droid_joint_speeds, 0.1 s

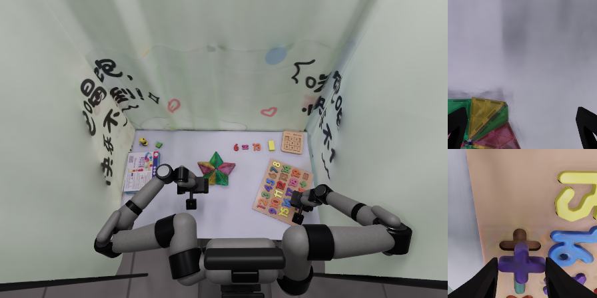R joints -60 80 -93 -110 -53 -24 -39, 251 -307 44, -1 -2 -100, 41 91 -2, 37. L joints -4 74 -6 -141 -22 -50 -93, 303 187 142, -2 0 -100, -2 100 0, 89. Camera -17 39 1188, 45 1 -89, -1 -100 -2

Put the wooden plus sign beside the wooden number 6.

[0.00, -0.01, 0.00, 0.01, 0.00, 0.01, 0.01, 0.66, 0.00, 0.00, 0.00, 0.00, 0.00, 0.00, 0.00, 0.01]
